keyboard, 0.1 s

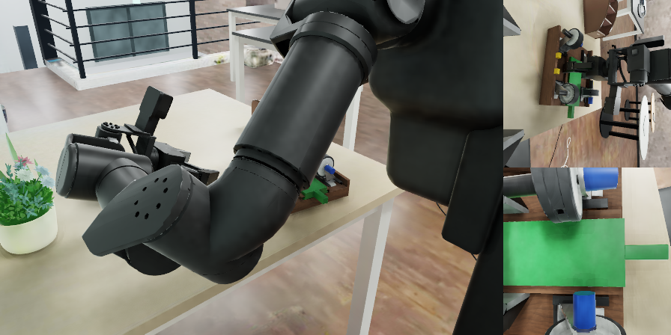R 100 518 924, 1 100 0, -89 1 -46, 82. L -94 390 727, 71 43 56, 62 0 -78, 97. Camera 551, 0 47 88, 100 0 0

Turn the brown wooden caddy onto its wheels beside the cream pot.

R> a1 r13 k1 e1 x41
